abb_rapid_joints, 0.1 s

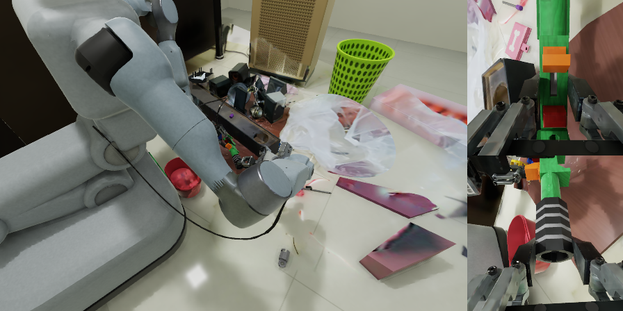R joints -39 34 -27 73 49 -31 -65, 316 -192 161, -15 81 -56, 55 -41 -73, 37. L joints -13 -71 118 -97 -34 11 -34, 373 -63 133, 41 -63 -66, -73 20 -65, 26. Camera -97 -660 893, 43 53 -74, 77 -63 0
T_ROB_R: MoveAbsJ [-39.3,33.9,-26.7,73.0,49.4,-31.3,-65.2], vmax, fine, tool0;
T_ROB_R: g_MoveTo 36.9;
T_ROB_L: MoveAbsJ [-12.7,-70.9,118.2,-97.1,-34.0,10.9,-34.0], vmax, fine, tool0;
T_ROB_L: g_MoveTo 26.0;

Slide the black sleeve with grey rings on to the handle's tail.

T_ROB_R: MoveAbsJ [-38.5,35.9,-26.9,72.5,49.1,-32.3,-64.2], vmax, fine, tool0;
T_ROB_R: g_MoveTo 0.0;
T_ROB_L: g_MoveTo 0.0;
